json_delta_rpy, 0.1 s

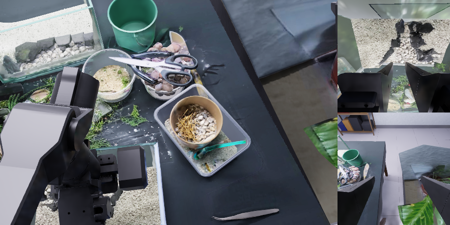R 355 -307 280, 77 0 -64, -1 -100 0, 86. L 282 154 96, -2 -6 -100, 24 97 -7, 22. Camera 90 96 718, 40 -15 -91, -35 -94 0

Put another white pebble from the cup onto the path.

{"left": {"position": {"x": -0.1, "y": -0.8, "z": 4.9}, "grip": 0.25}}
